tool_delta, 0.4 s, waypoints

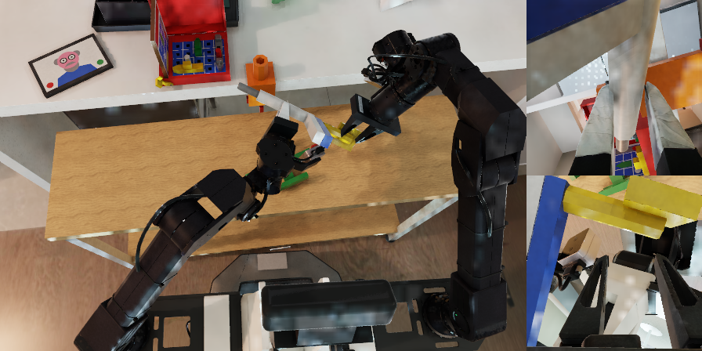R 189 683 373, -49 86 -14, 87 48 -12, 39. L 46 692 443, 19 5 98, -29 96 1, 24. Camera 705, 0 93 38, 100 0 0

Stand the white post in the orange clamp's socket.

R506521515488491452499 L389461559499499447476
